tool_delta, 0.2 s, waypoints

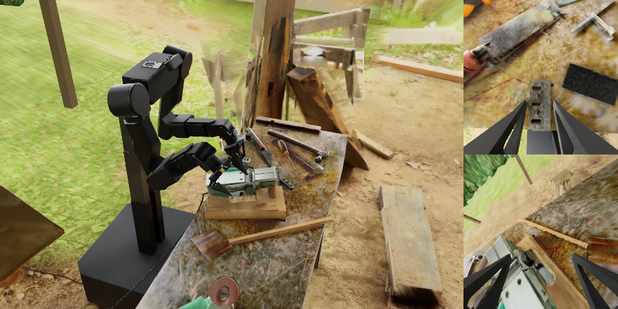R 19 1018 1303, 75 61 -28, -59 40 -70, 99. L 46 1205 1739, 48 86 -16, -32 0 -95, 44. Camera 1219, 0 56 83, 100 0 0

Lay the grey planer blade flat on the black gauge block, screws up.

L498501501500500500456
